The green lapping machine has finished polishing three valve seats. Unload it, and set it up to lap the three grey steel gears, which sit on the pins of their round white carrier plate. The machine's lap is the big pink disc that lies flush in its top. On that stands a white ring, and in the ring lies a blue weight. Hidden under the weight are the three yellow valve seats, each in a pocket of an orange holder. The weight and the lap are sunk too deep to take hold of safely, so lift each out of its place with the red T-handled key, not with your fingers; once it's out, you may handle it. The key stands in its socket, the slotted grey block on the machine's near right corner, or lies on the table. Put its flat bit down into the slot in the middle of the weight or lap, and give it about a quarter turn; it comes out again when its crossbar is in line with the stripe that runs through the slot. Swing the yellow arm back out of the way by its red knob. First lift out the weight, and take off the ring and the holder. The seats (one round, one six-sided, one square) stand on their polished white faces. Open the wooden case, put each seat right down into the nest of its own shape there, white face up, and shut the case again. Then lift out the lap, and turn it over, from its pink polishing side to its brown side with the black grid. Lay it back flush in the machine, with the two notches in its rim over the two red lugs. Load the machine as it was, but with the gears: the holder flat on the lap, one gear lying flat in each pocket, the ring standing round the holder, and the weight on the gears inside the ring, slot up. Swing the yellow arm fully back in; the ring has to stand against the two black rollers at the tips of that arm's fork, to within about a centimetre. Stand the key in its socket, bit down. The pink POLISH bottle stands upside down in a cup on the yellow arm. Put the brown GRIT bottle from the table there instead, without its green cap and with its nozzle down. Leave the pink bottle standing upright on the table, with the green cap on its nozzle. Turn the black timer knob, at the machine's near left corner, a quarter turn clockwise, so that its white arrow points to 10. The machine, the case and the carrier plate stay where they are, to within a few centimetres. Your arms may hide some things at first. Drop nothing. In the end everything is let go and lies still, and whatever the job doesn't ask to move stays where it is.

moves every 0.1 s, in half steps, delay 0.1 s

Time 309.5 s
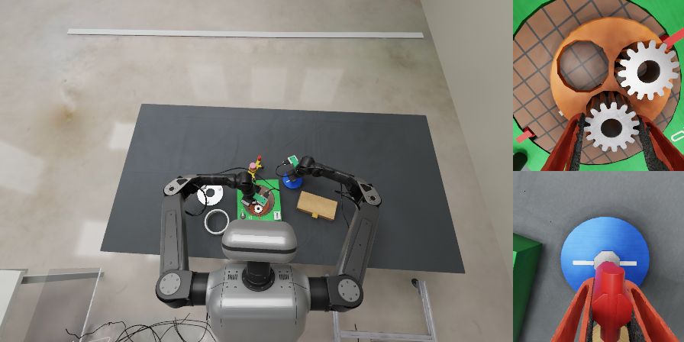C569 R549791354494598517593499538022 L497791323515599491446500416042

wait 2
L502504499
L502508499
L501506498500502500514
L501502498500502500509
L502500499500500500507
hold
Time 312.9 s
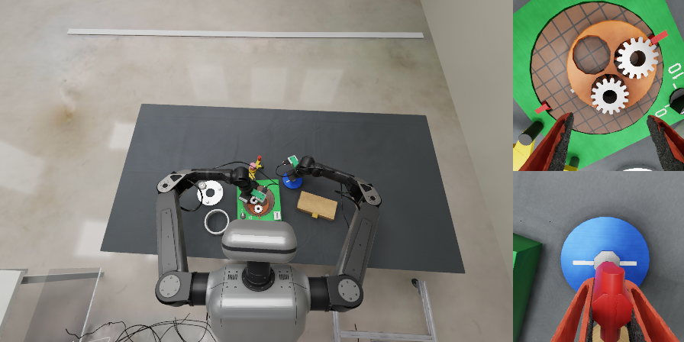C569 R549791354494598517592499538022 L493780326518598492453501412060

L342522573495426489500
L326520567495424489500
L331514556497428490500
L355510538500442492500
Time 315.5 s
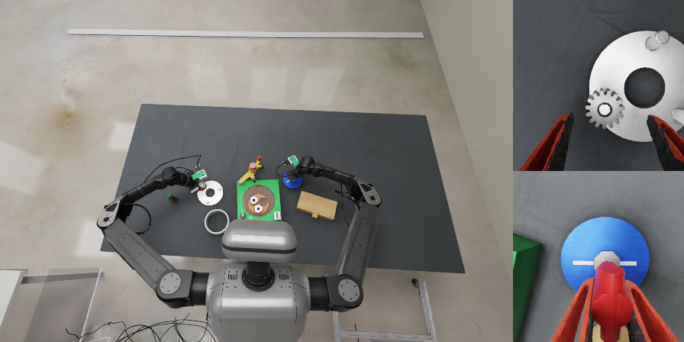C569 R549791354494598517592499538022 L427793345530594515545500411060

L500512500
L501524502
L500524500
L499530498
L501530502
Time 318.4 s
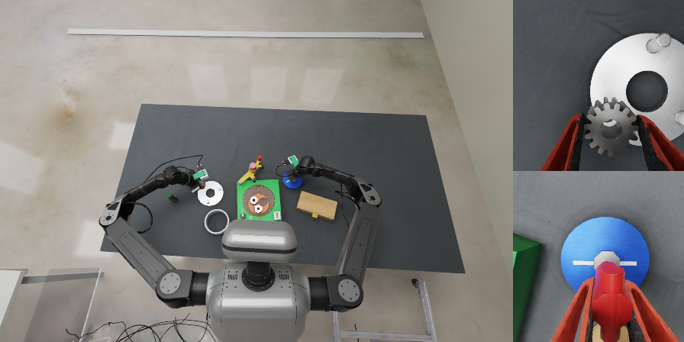C569 R549791354494598517592499538022 L428793345530594514544500410042

L496490501
L496492501
L496492501
L496492501
L499492502
L501494502
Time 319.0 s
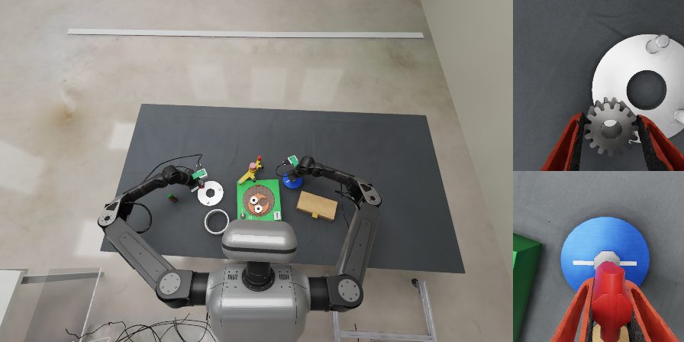C569 R549791354494598517592499538022 L428792346530594515544500410042

L501496502
hold
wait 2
L512498499
L545492498498500501490
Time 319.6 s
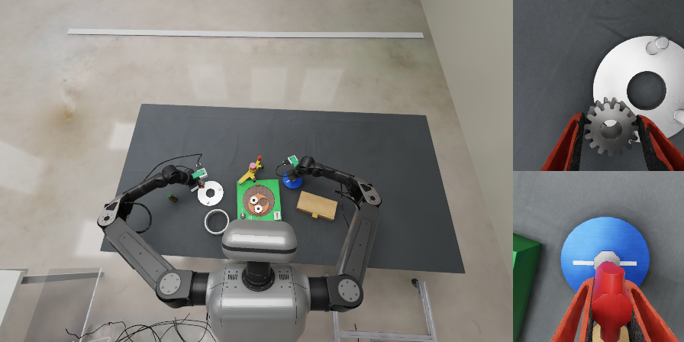C569 R549791354494598517592499538022 L428791346530594515545500410042

L592484495496502499490
L639474492496508499490
L674464483496512499490
L685458471498512501490
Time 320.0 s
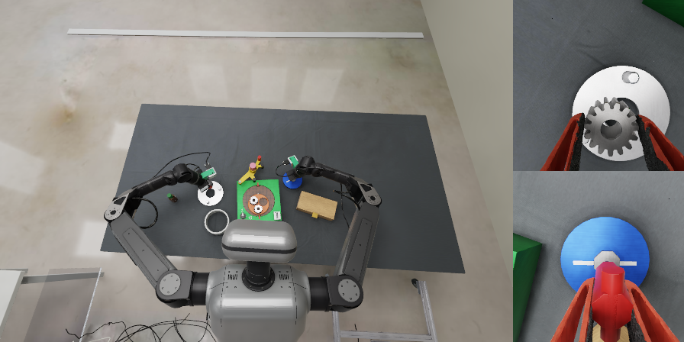C569 R549791354494598517592499538022 L447787343529595511547495412042

L682454461501510502490
L671454452502510501490
L654454449505510503490
L627460450505508503490
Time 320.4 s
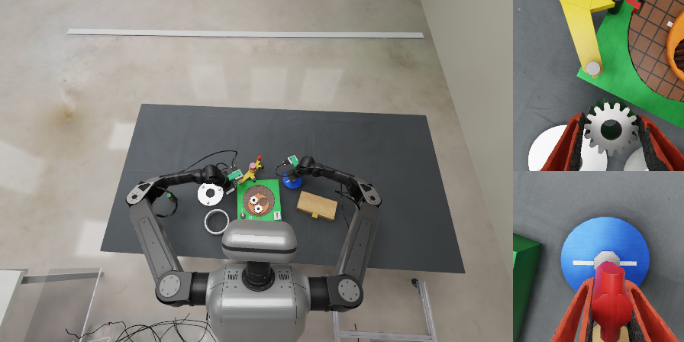C569 R549791354494598517592499538022 L474779336528596510546496412042

L600468457504508501490
L563480472504506501490
L530492489504504501490
L512498497
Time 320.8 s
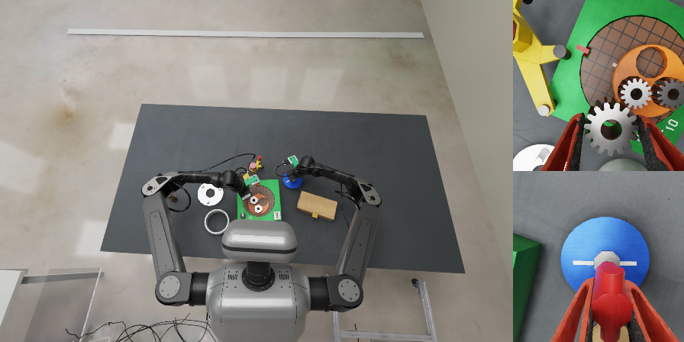C569 R549791354494598517592499538022 L490774329527596511544498410042

L506500500
L504500501
hold
hold
hold
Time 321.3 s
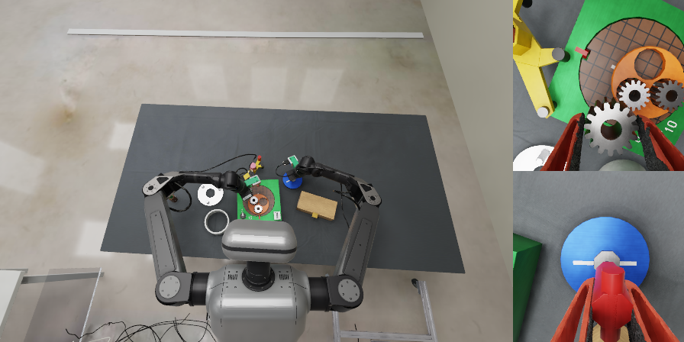C569 R549791354494598517592499538022 L490774329527596512544499410042

hold
hold
L522514490
L570542468503500497490
L615562443505498495490
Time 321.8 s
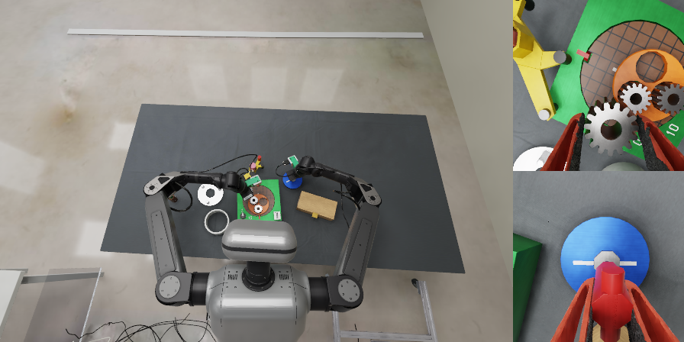C569 R549791354494598517592499538022 L492775330526595514545501411042

L612556433502502491490
L566526454498506494490
L520504488
L497498505
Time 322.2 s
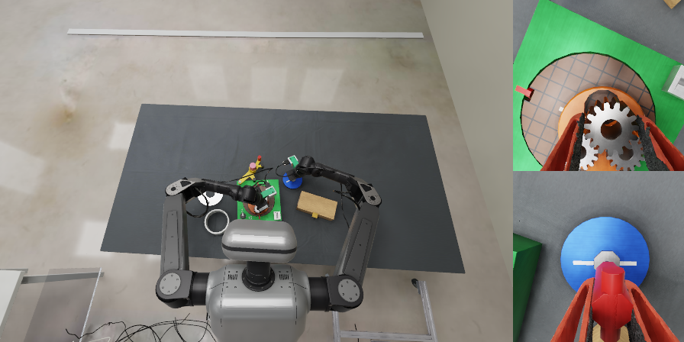C569 R549791354494598517592499538022 L509783320530594515544500410042

L497500503
L497500503
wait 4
L499510504
L502528508504500499490
L504536505
L503526497
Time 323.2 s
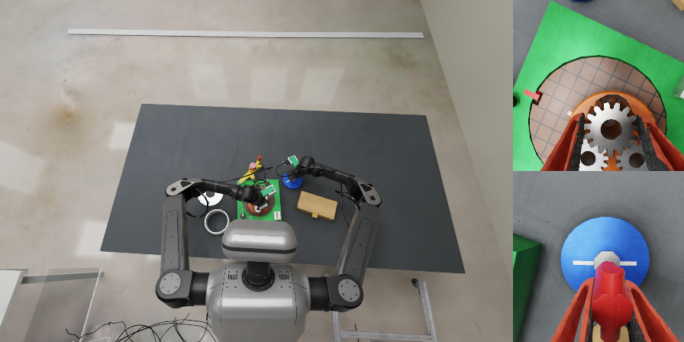C569 R549791354494598517592499538022 L509785323530594517545502411042

L503510495
hold
hold
hold
